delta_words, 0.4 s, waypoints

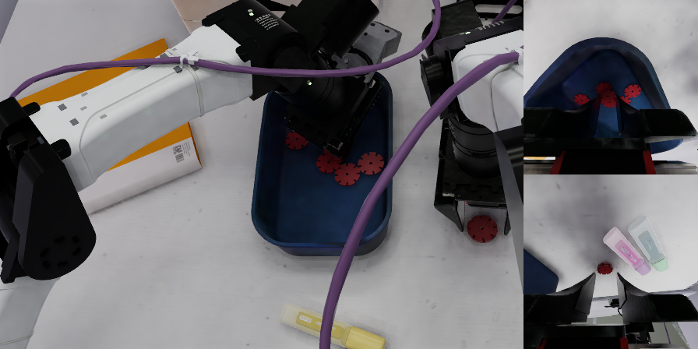R 66 664 277, 6 100 3, 97 -5 -23, 42. L -92 668 402, 21 95 23, 75 0 -66, 30. Camera 689, -24 85 47, 96 27 0

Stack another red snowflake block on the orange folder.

R left 4 up 101 away 5 tipaway 1 ccw 21 tipleft 1 close 1 L left 45 up 111 away 3 tipaway 3 ccw 6 tipright 3 close 11
